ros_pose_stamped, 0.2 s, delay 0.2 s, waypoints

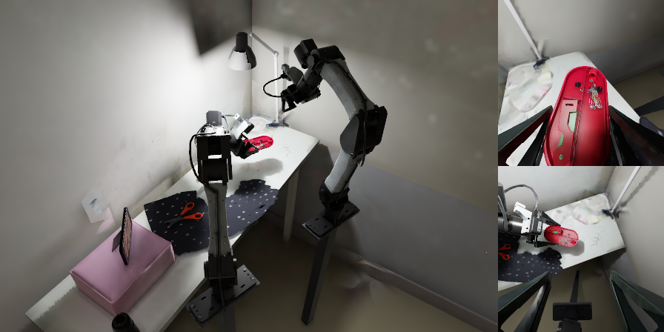R 278 -278 318, 47 -1 -88, -1 -100 0, 82. L 391 -179 120, -11 -87 -49, -99 11 1, 77. Camera -451 491 982, 58 -46 -67, -62 -79 0
right_pose: {position: {x: 0.2777, y: -0.2778, z: 0.3183}, orientation: {x: 0.970, y: -0.004, z: 0.243, w: 0.002}}
right_gripper: {position: 0.0825}
left_pose: {position: {x: 0.3909, y: -0.1786, z: 0.1204}, orientation: {x: 0.576, y: -0.641, z: 0.334, w: 0.382}}
left_gripper: {position: 0.0774}

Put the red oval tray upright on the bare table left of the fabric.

right_pose: {position: {x: 0.2805, y: -0.2419, z: 0.3083}, orientation: {x: 0.970, y: -0.004, z: 0.243, w: 0.002}}
right_gripper: {position: 0.0642}
left_pose: {position: {x: 0.3653, y: -0.0819, z: 0.1404}, orientation: {x: 0.639, y: -0.579, z: 0.368, w: 0.349}}
left_gripper: {position: 0.0712}
